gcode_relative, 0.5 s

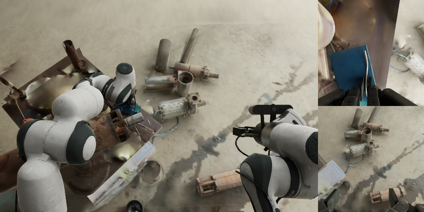R 348 -364 390, 47 1 -88, -2 -100 -2, 89. L 650 129 39, 4 7 -100, 79 -61 -1, 11. Camera 71 -13 1158, 44 -3 -90, -3 -100 1

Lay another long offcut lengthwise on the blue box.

T2 G91 G1 X-29.0 Y-17.9 Z24.0 A-6.4 B5.3 C-2.2 S30.0
